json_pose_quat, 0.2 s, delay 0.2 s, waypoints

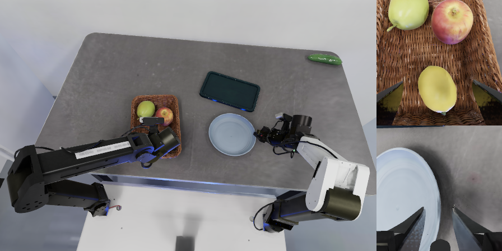R 326 -270 41, 47 47 -75, 4 -86 -52, 29. L 241 133 110, 61 10 -79, 11 -99 -4, 76. Camera -91 1 848, 47 2 -88, 9 -100 2
{"right": {"position": [0.326, -0.270, 0.041], "rotation": [0.265, -0.934, 0.046, -0.237], "gripper": 0.029}, "left": {"position": [0.241, 0.133, 0.110], "rotation": [0.036, -0.944, -0.047, -0.326], "gripper": 0.076}}

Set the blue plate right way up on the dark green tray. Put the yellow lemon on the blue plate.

{"right": {"position": [0.332, -0.263, 0.028], "rotation": [0.264, -0.932, 0.050, -0.245], "gripper": 0.028}, "left": {"position": [0.250, 0.137, 0.067], "rotation": [0.042, -0.935, -0.104, -0.336]}}
